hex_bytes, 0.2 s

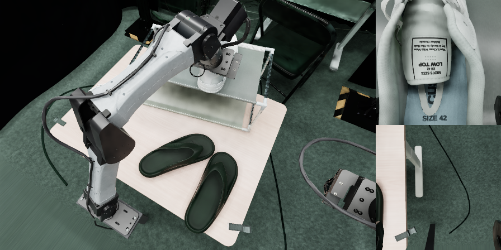R 323 404 58, 23 89 38, 87 0 -50, 98. L 81 440 445, 23 80 55, 93 -1 -38, 97. Camera 713, 0 88 47, 100 0 0

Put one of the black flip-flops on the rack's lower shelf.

8008008008008008000007EF7F67478017F5800013
